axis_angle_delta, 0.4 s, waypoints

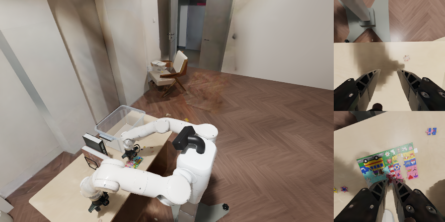R 525 -14 38, 2 1 -100, 22 98 1, 13. L 420 361 72, 0 0 -100, -8 100 0, 39. Camera -158 501 1169, 43 -67 -61, -84 -54 0

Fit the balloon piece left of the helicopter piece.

right position: 1.4 2.8 -0.8; rotation: 0.11 -0.39 0.91 9.3; gripper: 1.0
left position: 0.0 0.0 0.0; gripper: 4.0
